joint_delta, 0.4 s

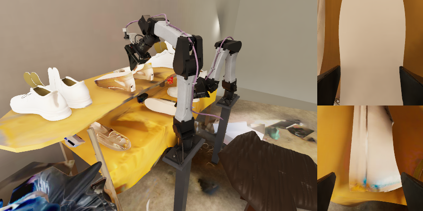R joints 70 102 30 38 52 28, 237 -24 92, 92 21 -34, 22 -98 0, 87. L joints -22 90 105 -64 -23 -22, 366 219 363, 70 13 -70, 15 -99 -3, 74. Camera -270 870 615, 53 -71 -47, -80 -60 0

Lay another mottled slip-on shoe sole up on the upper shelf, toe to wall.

R500500500499500501500 L500492474519501499458
